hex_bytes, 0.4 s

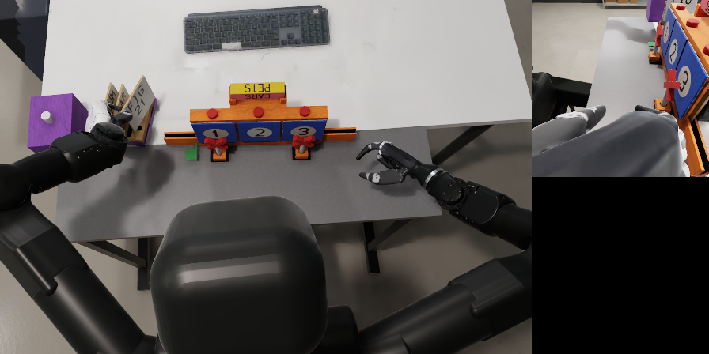R 198 979 338, -89 45 -9, -10 0 100, 32, tips -22 89 167, -23 141 175, -27 102 120, -46 104 116, -64 103 111. L -350 980 484, 39 76 52, -87 13 48, 4, tips -5 99 162, -4 129 171, 7 100 122, 26 105 118, 44 108 116. Camera 1146, -2 95 31, 100 2 0

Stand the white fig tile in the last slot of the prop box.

8008008008008008009678008008008008008008008008008008008008008008008518908146397BB5D4FFF800800800800800800800800800800800800800800800
